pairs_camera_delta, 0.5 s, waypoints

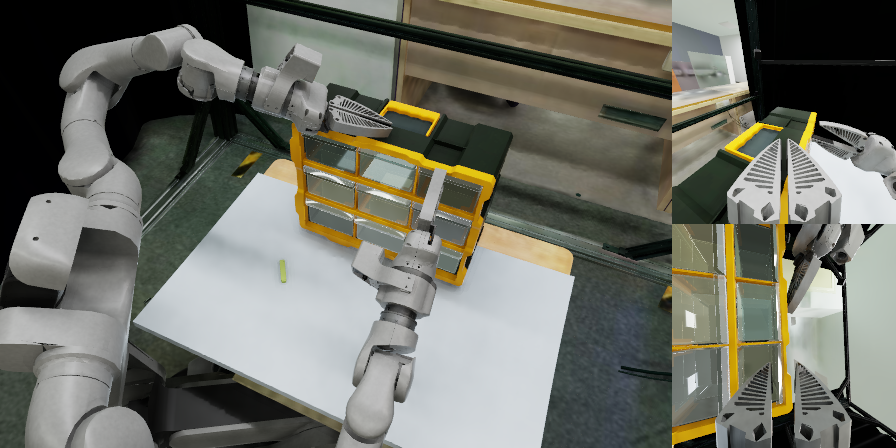R 177 -70 881, 33 -87 38, -10 -43 -90, 41. L 86 -176 925, 94 26 21, -6 73 -68, 9. Camera 897, 0 -67 -74

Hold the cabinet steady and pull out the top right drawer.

R: position x=+5 y=-8 z=+2 rotation rx=-0.5 ry=+0.4 rz=-0.3 grip=-1 | L: position x=+0 y=+2 z=+1 rotation rx=+0.1 ry=+0.1 rz=-0.1 grip=+1
